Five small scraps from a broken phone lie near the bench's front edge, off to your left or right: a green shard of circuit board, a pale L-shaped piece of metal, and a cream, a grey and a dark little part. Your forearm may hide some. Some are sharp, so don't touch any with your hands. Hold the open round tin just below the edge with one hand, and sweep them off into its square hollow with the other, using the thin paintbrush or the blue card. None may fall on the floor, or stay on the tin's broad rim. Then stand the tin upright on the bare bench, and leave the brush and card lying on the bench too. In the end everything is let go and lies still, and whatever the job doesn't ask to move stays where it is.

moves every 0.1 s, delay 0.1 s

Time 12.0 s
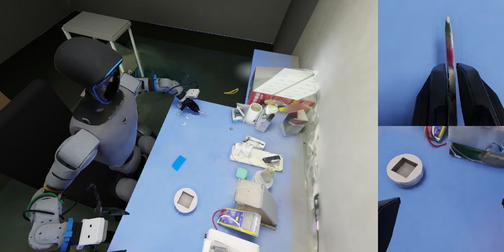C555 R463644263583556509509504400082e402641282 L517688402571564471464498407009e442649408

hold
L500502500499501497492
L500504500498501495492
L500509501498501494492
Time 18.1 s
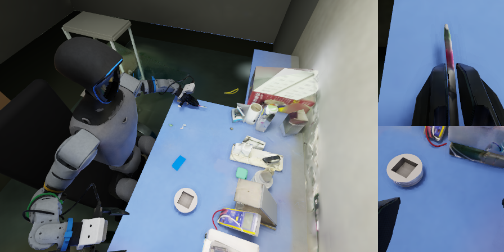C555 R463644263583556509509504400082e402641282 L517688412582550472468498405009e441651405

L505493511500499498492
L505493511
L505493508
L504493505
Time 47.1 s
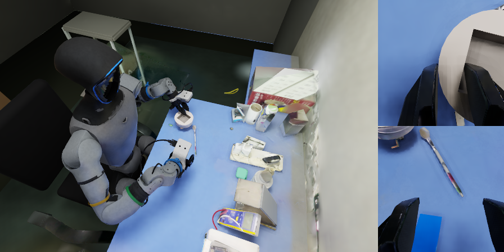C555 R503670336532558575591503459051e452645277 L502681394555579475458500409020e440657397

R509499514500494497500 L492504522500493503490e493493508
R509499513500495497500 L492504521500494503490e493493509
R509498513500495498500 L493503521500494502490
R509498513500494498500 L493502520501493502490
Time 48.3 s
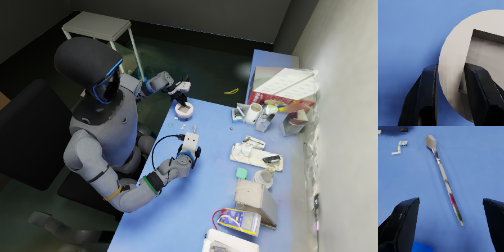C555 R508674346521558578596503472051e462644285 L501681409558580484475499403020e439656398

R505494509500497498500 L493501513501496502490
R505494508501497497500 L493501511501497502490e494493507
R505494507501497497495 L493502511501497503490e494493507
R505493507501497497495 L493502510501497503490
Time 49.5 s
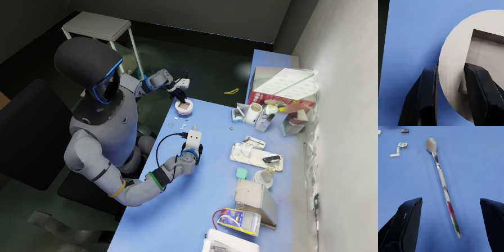C555 R510676349517559579597503477046e465643288 L500681414559580488482498402020e439655400

R504493507501498497500 L494501510501497502490
R504492507500498497500 L493501510501497502490
R504492506500498497500 L493501509501498502490
R503492505501498497500 L494500507
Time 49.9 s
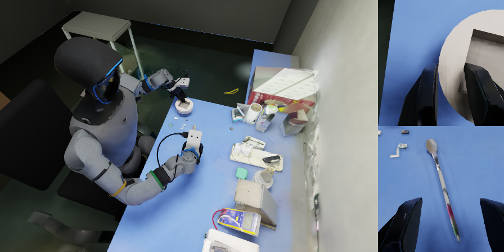C555 R511676350517559579597503478046e465643289 L500681415559580489484498401020e439655400

R503492505501498497500 L494500506
R503492505501498497500 L494500506
R503493504 L494500506
R502494504 L496501504
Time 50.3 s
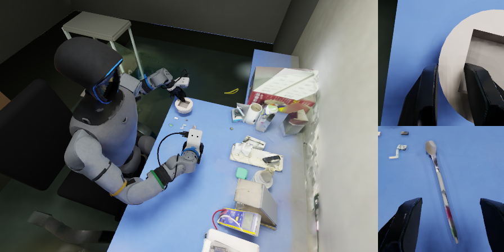C555 R511675350516558579598502479046e466642289 L499681416559580489484498401020e439655400

R501495503 L497501503
R501497502 L498500502
R501498501
hold
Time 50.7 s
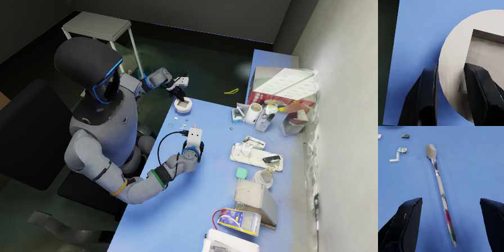C555 R511674351516558580598501479046e466642290 L498681417558581490485499401020e438654401

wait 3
R500505501499499500500
R500511503498499501500
R500512502
R499514501497499501489
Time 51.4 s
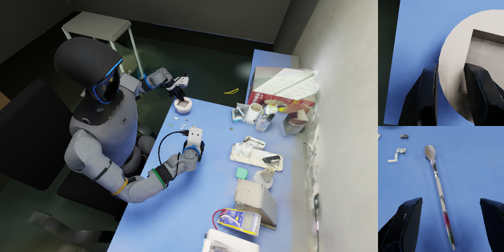C555 R512676352516558580598501480046e467642291 L498681417558581490485499401020e438654401

R500516501497499501489
R500519502496499501494
R500519502496499501500
R500520502496499501500
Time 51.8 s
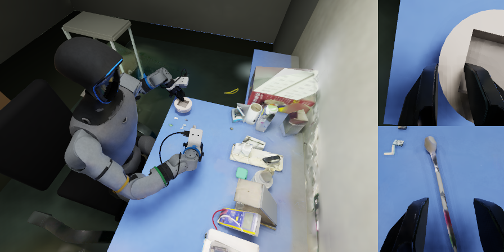C555 R512681353515561578598500481036e467643294 L498682417558581490485499401020e438654401

R499516501497499501500
R499516500497499501494
R499517501496499501494
R499519502496499501500
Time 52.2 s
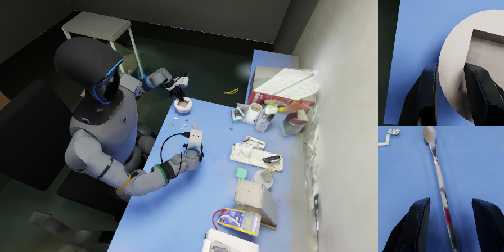C555 R512686354514563576598500482030e468643297 L498682417558581490485499401020e438654401

R499518501496499501500
R499516499497499501500
R499515498
R499515498
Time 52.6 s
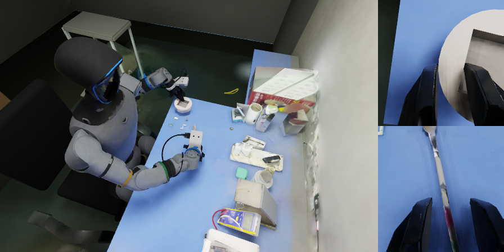C555 R512690355513565575599500483030e468644301 L498682417558581490485499401020e438654401

R498514499
R498510498
R498508498
R498508498
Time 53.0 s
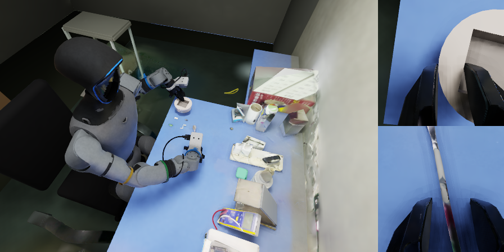C555 R513693355513565575599500483030e469644303 L498682417558581490485499401020e438654401

R498507499498499501493
R498505499498499500493
R498504499
R497504499
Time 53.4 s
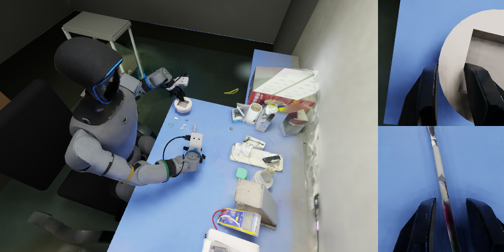C555 R513694355513565575599500483023e469643304 L498681417558581490485499401020e438654401

R497504499
R497504499
R498503499500500501476
R498502499500500501476
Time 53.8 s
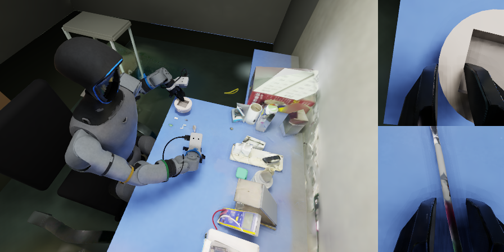C555 R512694355512566574599500484010e469643304 L498681417558581490485499401020e438654401

R499502498500500501490
R499502499499500501492
R499502498499501501492
R499502498499501501492
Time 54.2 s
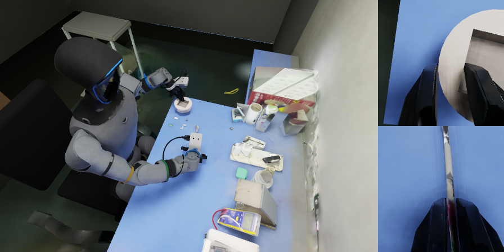C555 R512694355512566575599499484008e469644304 L498681417558581490485499401020e438654401

R499497500
R499493499
R499487500
R500482503
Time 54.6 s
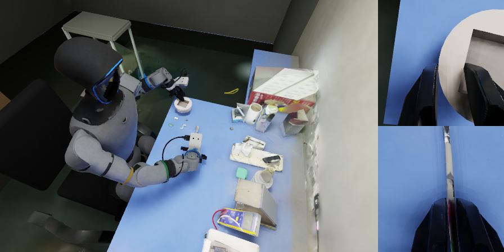C555 R512694354512568573599501483008e469644302 L498681417558581490485499401020e438654401

R501479505
R501484505
R502489505
R503492504
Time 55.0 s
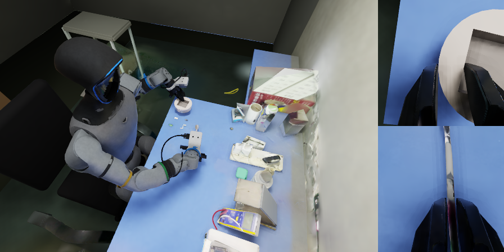C555 R511690354511568573599502484008e468643299 L498681417558581490485499401020e438654401

R503493503
R503493503502500498493
R503493504503500498493
R503494503
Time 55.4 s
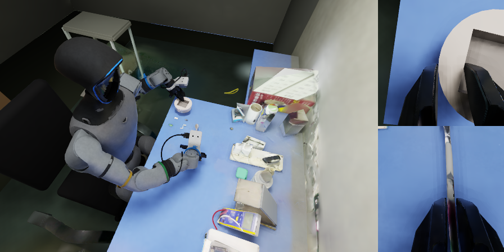C555 R511689355511567573599501484008e468643299 L498681417558581490485499401020e438654401

R502496502
R501498501
hold
hold
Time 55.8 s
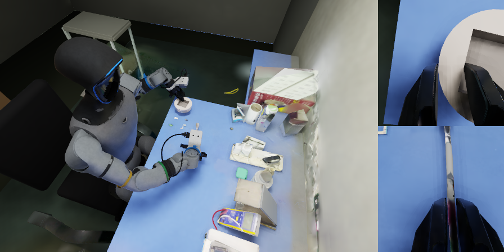C555 R512689355512566574599501484008e468643299 L498681417558581490485499401020e438654401

hold
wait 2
R496500500 L494501500
R492500501 L489501501
R489501501 L487500500
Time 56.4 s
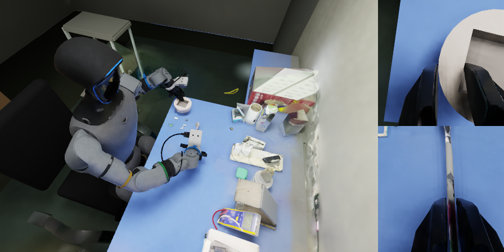C555 R511688355513565575599499484008e468644298 L496682418557581491485499401020e436654400

R487503501 L487500500
R486503501 L485500500
R485503502500501501493 L484500500
R485503502 L484500500
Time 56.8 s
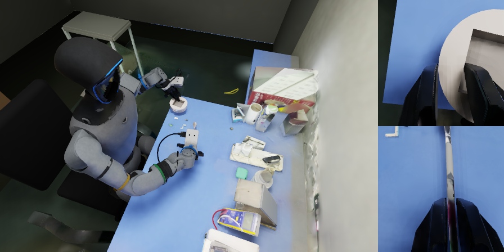C555 R507688355513565575599499483008e465645296 L491682418558581491485499401020e432653398

R486502502 L485500500
R486502502 L485500500
R487502502 L486500500
R486503502500501501493 L485500501
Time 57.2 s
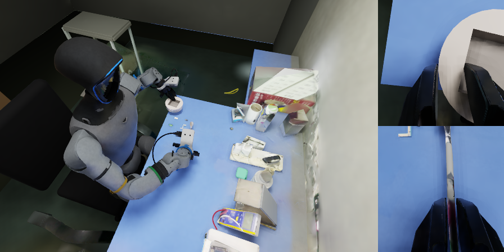C555 R503688356513565575599499483008e463647294 L485682418558581491485499401020e427652396

R486503502 L484501501e484492495
R485503501 L483501501e483491494
R486503501 L484501500
R486503502500501501493 L484501500
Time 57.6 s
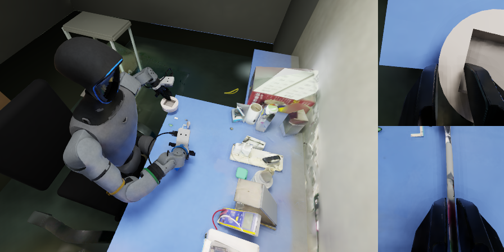C555 R499688356514565575598499482008e460649292 L480682418558581490484499401020e422650393

R486503502 L482501501
R485503501 L482501502
R489503500 L487501501
R488503501 L488503500
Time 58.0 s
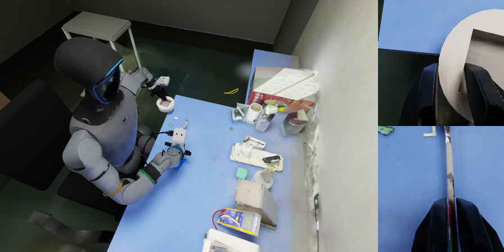C555 R495688357515564575598500481008e458650291 L475683419558581490484500401020e419649390

R486503502499501501493 L485505498
R483503502 L482507498
R483503502500501501493 L482507498
R483503501 L482506498e489491491
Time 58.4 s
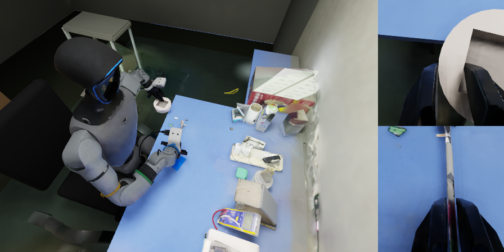C555 R491688358515564575598500480008e455651290 L470684418559580490484499401020e416647388

R488503501e489506500 L487504499e489489496
R490503501 L491503498
R494503500e494504501 L496503497e495494499
R496502500e496502500 L496502498e495493501
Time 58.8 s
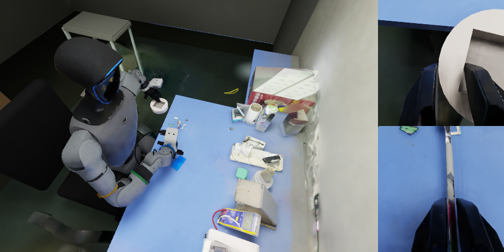C555 R488688358515564575598500480008e453653290 L467685418559580490484500401020e414645386

R495503499 L495507495
R495503499e496502500 L496506496e496496498
R494503500499501500493 L495510494
R495503500e496502500 L495507496e496495498
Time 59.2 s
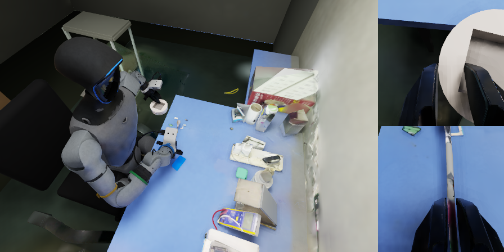C555 R487688358516564575598500480008e452653290 L467687417559580490484500401020e412644386

R496503500e497502500 L496505497e495493500
R494503500 L495507495
R494503500e496502500 L496507495e496495498
R492503501 L494510494
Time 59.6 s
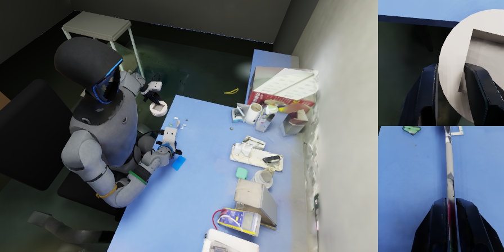C555 R487688358516564575598499479008e451653290 L466689415559580490484500401020e411642386

R493504500e496502500 L494507495e496496498
R493504500 L494509493
R494504500e496502500 L495507495e497496498
R493503501 L495508495
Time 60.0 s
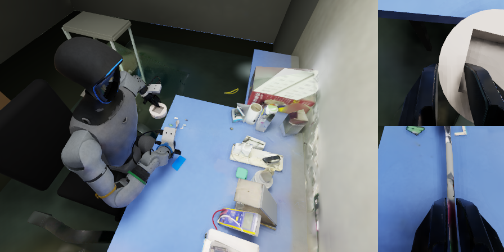C555 R486688358516564575598500479008e451653289 L466691414559580490484500401020e411642385

R494503500 L494511494
R495503500e496502500 L495509495e498498497
R496504500 L494512494
R496504500e497502500 L494508496e497496499
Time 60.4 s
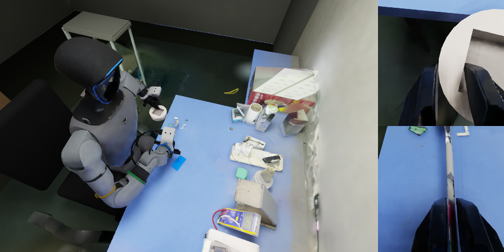C555 R485688358517564575598499479008e450653289 L465694412559580490484499401020e410642384

R496503500 L494511494
R497502500e498501500 L494508496e498496500
R498502500 L495511494
Re499500500 L495508496e498496500
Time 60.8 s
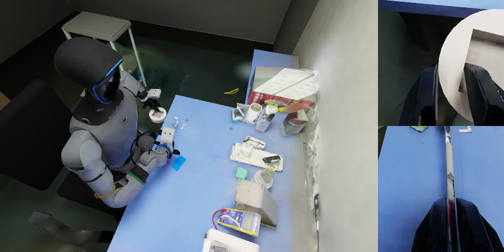C555 R484689358516565575598500479008e450654289 L465697411559580490484500401020e410641384

L495510494
L495510493
Re500500500 L495508494e498498498
L495510494
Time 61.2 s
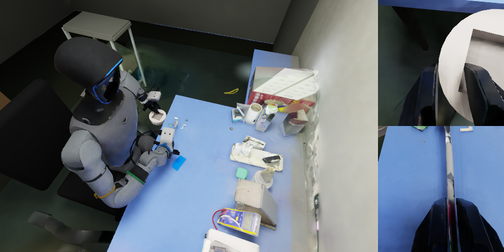C555 R484689358516565575598500479008e450654290 L465699409559580490484499401020e410641384

Re500500500 L495508495e498497500
L495510494
L495513491
Re500500500 L495510493e499500498
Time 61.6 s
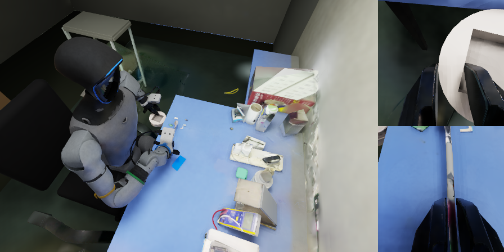C555 R484689358516565575598500479008e450654290 L465702408559580490484499401020e410641384

L495512492
L495512491
Re500500500 L495510493e500500499
L499506490
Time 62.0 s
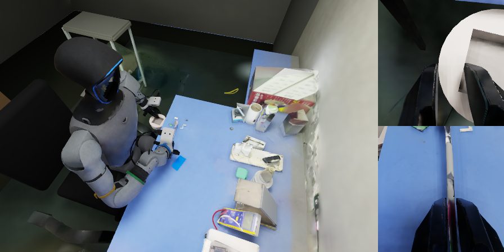C555 R484689358516565575598500479008e450654290 L464705406559580490484499401020e411642384

L502504487
Re500500500 L501503490e498498498
L501503489
L501503489
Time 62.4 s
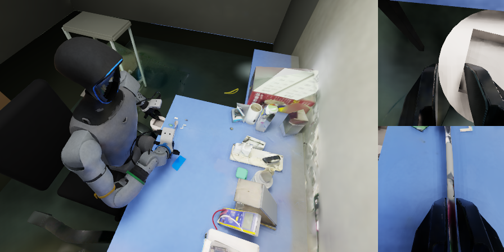C555 R484689358516565575598500479008e450654290 L466706403559580490484500401020e411642384

L502501488
Re500500500 L500501491e499498499
L502501491
L502501490
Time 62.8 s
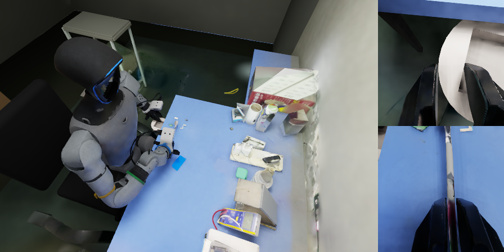C555 R484689358516565575598500479008e450654290 L467706401559581491484500401020e411642383

L503500489
L503500489
L502501490
L502501491
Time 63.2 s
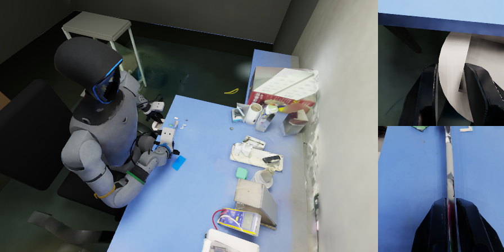C555 R484689358516565575598500479008e450654290 L469706398559580490485499401020e411642383

Re500500500 L501501493e499499500
L501501493
L501501492
L501500492
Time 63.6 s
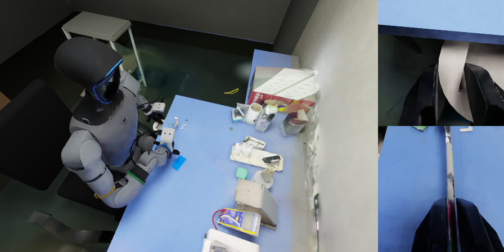C555 R484689358516565575598500479008e450654290 L470706397558581491484500401020e411643383

L501500492
L502501492
L502501492
L501501492
